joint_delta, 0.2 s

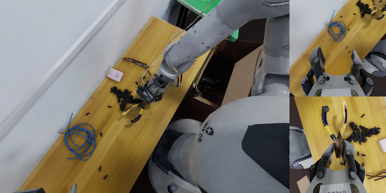R joints -126 82 100 -124 21 -17 -18, 352 -48 75, 18 64 -74, 96 -28 -1, 23. L joints -83 -42 114 -107 -1 -42 7, 406 362 205, 46 -53 -71, -75 -66 0, 87. Camera 247 128 752, 17 -27 -95, -85 -53 0

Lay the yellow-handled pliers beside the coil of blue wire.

R504591620536594488581477 L500500500500500500500501
